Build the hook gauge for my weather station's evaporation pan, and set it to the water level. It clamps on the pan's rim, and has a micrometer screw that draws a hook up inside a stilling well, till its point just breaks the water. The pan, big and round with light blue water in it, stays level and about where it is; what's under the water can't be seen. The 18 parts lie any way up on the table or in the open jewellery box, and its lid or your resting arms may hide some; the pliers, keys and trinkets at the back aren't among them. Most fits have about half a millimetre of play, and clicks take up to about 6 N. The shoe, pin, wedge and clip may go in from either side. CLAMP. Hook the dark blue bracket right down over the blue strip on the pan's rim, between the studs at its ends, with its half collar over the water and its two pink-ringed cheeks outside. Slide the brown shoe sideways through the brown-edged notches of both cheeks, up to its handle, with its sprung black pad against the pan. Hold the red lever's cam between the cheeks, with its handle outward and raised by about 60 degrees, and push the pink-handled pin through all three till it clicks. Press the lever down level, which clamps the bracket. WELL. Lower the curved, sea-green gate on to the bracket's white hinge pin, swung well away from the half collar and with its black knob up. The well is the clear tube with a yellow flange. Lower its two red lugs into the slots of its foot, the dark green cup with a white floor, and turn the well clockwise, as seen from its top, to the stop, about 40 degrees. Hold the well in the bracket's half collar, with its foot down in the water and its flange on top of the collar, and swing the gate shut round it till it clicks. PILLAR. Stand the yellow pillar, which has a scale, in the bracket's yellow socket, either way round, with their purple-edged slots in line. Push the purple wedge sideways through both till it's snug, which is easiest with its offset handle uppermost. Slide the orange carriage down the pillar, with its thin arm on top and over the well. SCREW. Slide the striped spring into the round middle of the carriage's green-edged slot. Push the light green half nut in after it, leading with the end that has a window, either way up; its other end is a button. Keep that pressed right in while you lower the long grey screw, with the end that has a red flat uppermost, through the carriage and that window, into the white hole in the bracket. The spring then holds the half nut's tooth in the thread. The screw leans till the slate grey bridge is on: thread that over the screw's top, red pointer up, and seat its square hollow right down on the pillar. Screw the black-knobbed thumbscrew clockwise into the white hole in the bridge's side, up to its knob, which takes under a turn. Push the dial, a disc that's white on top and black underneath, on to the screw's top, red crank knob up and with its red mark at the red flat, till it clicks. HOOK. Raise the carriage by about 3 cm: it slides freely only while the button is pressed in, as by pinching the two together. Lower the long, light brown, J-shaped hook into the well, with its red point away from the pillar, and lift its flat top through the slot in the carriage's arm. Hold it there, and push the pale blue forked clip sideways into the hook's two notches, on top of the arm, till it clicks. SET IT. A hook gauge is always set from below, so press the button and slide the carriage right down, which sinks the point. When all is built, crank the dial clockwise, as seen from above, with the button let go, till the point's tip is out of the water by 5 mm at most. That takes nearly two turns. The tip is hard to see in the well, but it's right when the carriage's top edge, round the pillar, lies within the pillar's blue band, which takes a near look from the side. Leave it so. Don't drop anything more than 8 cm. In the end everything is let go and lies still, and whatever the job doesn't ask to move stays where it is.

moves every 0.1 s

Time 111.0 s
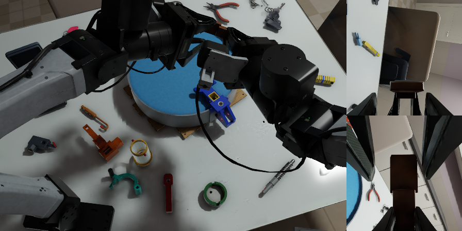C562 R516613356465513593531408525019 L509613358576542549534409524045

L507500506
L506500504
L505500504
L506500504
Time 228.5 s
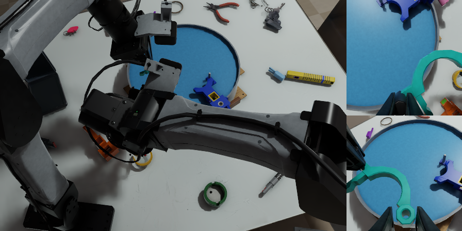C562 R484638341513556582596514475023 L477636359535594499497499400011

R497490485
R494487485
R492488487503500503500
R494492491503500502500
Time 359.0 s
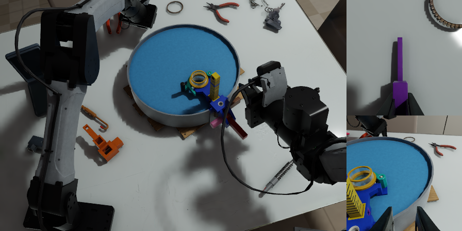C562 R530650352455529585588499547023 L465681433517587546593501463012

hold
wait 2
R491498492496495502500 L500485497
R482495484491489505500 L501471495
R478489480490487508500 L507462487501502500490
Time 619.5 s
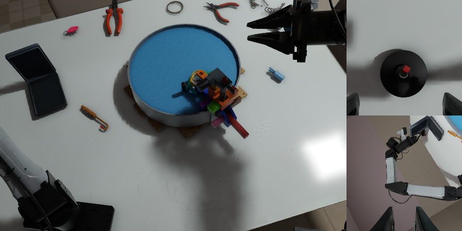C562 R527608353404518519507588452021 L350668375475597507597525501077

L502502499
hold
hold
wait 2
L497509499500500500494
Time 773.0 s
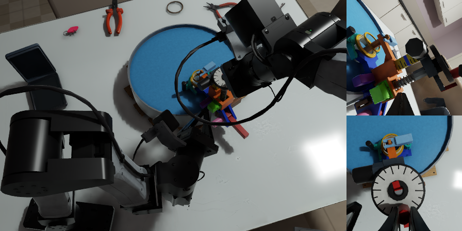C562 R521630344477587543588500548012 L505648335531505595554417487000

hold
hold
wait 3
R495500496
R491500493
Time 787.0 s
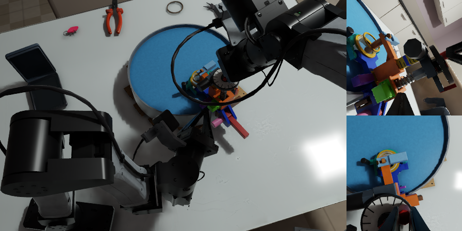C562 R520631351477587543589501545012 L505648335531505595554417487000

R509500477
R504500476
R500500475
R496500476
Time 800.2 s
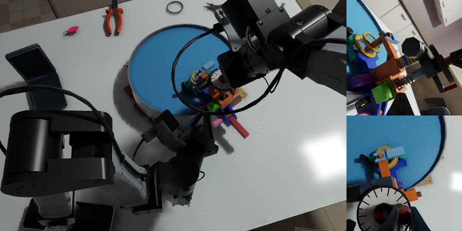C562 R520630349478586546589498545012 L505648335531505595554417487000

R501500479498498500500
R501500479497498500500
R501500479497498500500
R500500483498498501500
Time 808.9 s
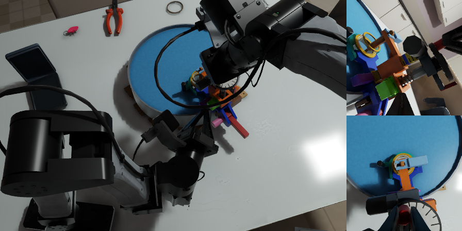C562 R512630350475587542587502549012 L505648335531505595554417487000

R504500501
R504500501
R503500500
R503500500
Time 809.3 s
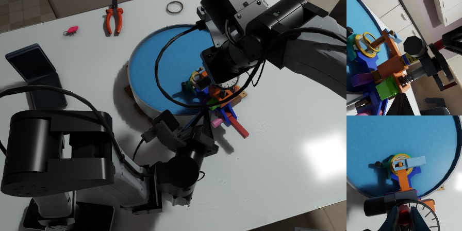C562 R512630351476587542588501548012 L505648335531505595554417487000

R502500499
hold
hold
hold
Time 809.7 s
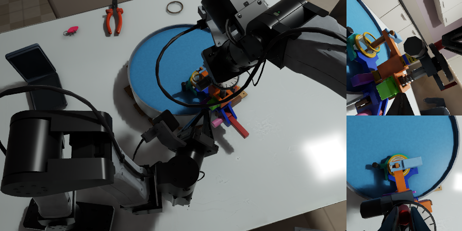C562 R513630351477587543588500547012 L505648335531505595554417487000

R499500497
R498500496
R498500496
R498500496
R501500498
R503500499500499500500
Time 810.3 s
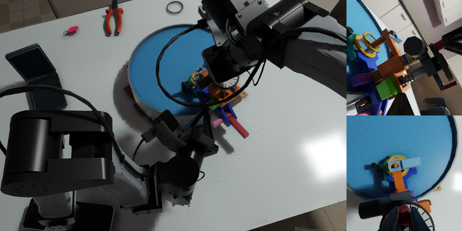C562 R513630352478587544588499547012 L505648335531505595554417487000

R506500500
R508500501
R511500501
R513500500
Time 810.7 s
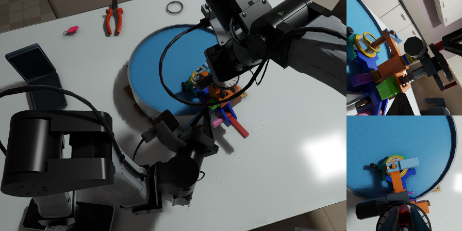C562 R514630352476587544588500547012 L505648335531505595554417487000

R514500498
R514500497
R512500494
R510500492
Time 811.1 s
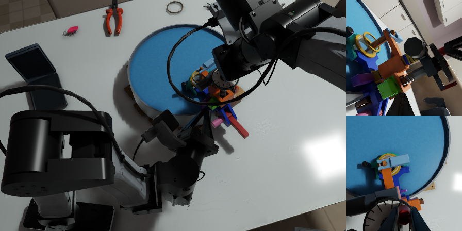C562 R518630352477587545589500546012 L505648335531505595554417487000

R509500491
R508500489
R505500488
R504500486
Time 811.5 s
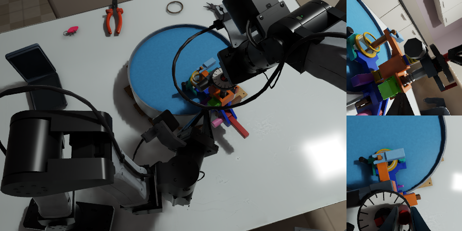C562 R520630351478586545589499546012 L505648335531505595554417487000

R502500486
R501500485
R499500484
R498500483
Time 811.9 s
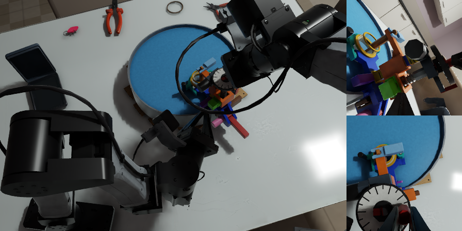C562 R522630349478586545589499546012 L505648335531505595554417487000

R495500482
R493500482
R491500482498498500500
R490500481498497500500
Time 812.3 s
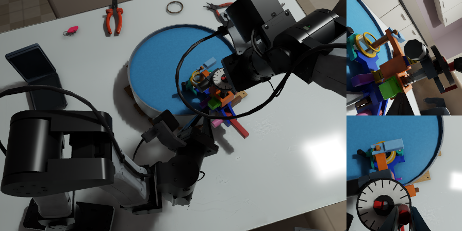C562 R522630347479586546590497545012 L505648335531505595554417487000

R488500481497497501500
R487500481497497501500
R487500482497496502500
R485500483496496502500
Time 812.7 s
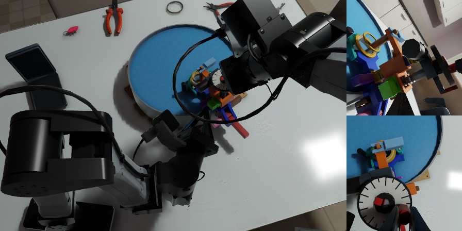C562 R522630346481586548590496543012 L505648335531505595554417487000

R483500482496495503500
R483500483496495503500
R481500483496495503500
R478500484495495503500
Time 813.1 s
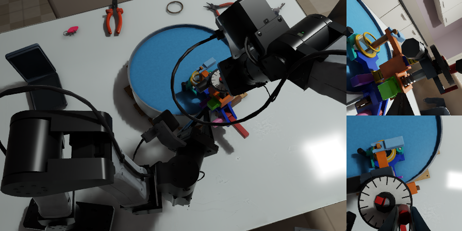C562 R521630345483586548590495542012 L505648335531505595554417487000

R479500484495494503500
R479500485495494504500
R480500487495494504500
R480500487495494504500
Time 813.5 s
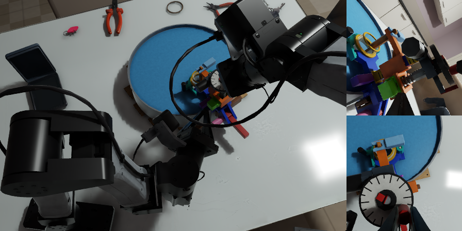C562 R521630345483586548591494542012 L505648335531505595554417487000

R480500487495493504500
R480500487495493504500
R481500489496494504500
R485500493497495504500
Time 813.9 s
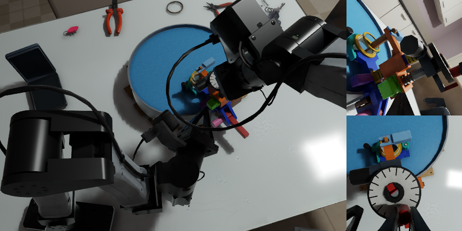C562 R519630343483587547590494544012 L505648335531505595554417487000

R488500495497497504500
R491500497498498504500
R493500498499498503500
R495500499
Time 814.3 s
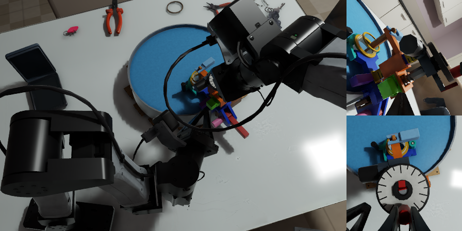C562 R517630342479587544589498546012 L505648335531505595554417487000

R496500500
R498500501
hold
hold
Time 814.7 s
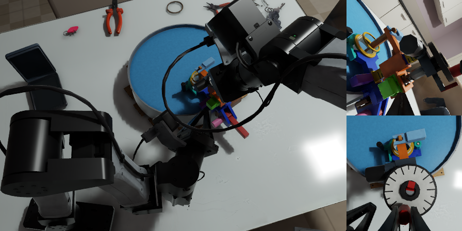C562 R516630341477587543588500547012 L505648335531505595554417487000

R502500502
R503500502
R503500502
R504500502
R503500502
R503500502
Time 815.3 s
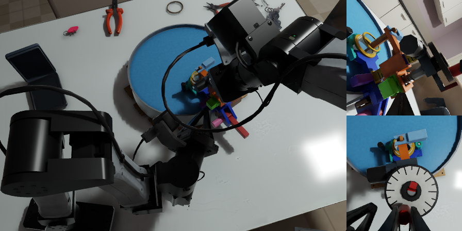C562 R515630341477587543588500548012 L505648335531505595554417487000

R503500501500501499516
R503500501500501499516
R504501500500501498508
R504502499
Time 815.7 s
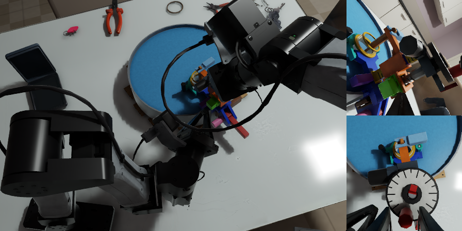C562 R515630342476587544588500547027 L505648335531505595554417487000

R504502500
R504502500
R503502499
R503501499
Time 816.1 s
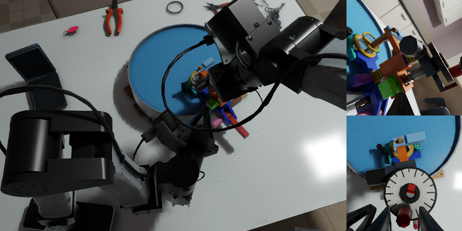C562 R516630342477587544588499547027 L505648335531505595554417487000

R502501499
hold
R502493496
R504485491
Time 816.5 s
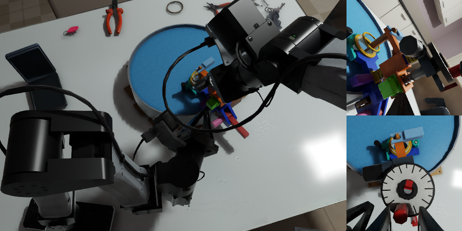C562 R517630341479588543588498547027 L505648335531505595554417487000

R504476490
R502469490502500503500
R501473493503500504500
R499478496504500505500
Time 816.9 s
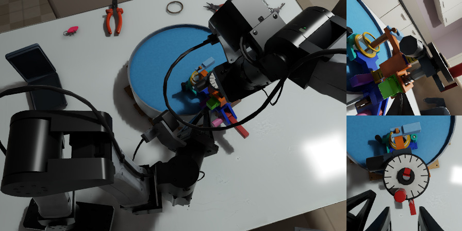C562 R518626338480589541588498547027 L505648335531505595554417487000

R499486498503500504500
R499489498502500503500
R499489498502499503500
R499489498502499503500
R499490498502499502500
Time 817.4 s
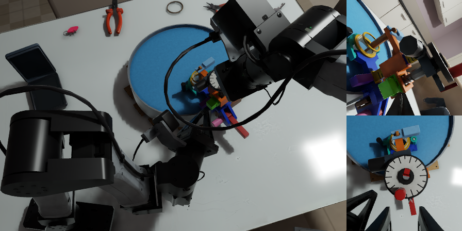C562 R518624338479588543589499546027 L505648335531505595554417487000

R498493498
R499497498
R499500499
hold
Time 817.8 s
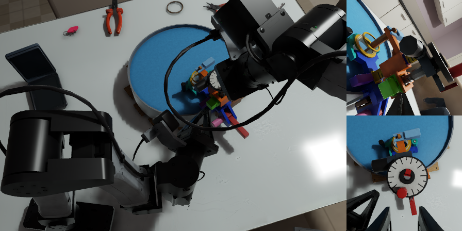C562 R518622338478587544588499547027 L505648335531505595554417487000

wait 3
L498500492500500500540
L496500486500500500540
L493499483500500500523
L491499489
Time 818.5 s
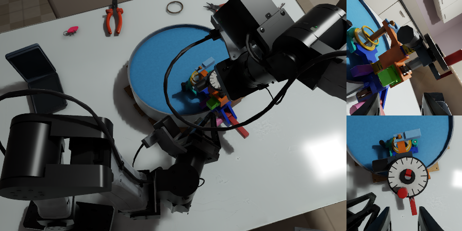C562 R518622338478587544588499547027 L506648331533505594554417486039

L490498492500497499500
L490498492500497499500
L490499491
L490498491
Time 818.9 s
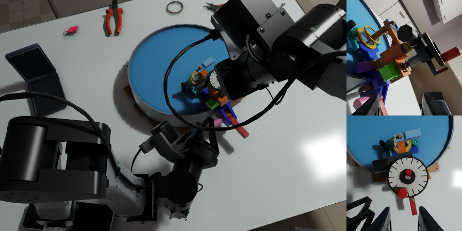C562 R518622338478587544588499547027 L505648328533505594554417486039

L491498492
L491498492
L491498494
L492499496
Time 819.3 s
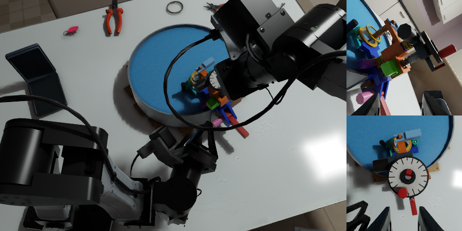C562 R518622338478587544588499547027 L504648326533505594554417486039

L493499498
L493499499
L494499499
L494499499
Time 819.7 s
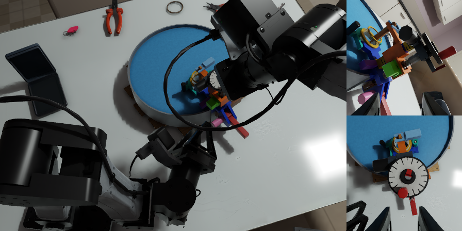C562 R518622338478587544588499547027 L503647325532505595554417486039

L496499500
L497500500
hold
hold
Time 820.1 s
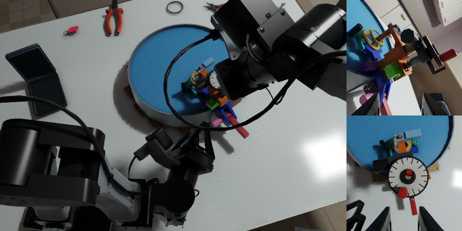C562 R518622338478587544588499547027 L502647325531505595554417487039

hold
hold
hold
hold
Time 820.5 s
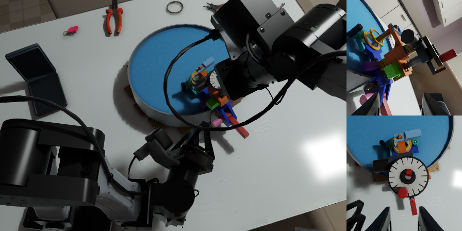C562 R518622338478587544588499547027 L502647325531505595554417487039

hold
hold
hold
hold
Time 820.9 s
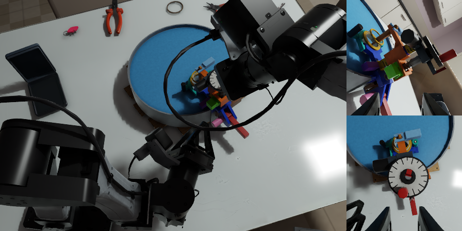C562 R518622338478587544588499547027 L502647325531505595554417487039

hold
hold
hold
hold
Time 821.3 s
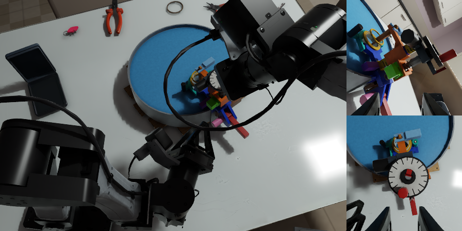C562 R518622338478587544588499547027 L502647325531505595554417487039

done
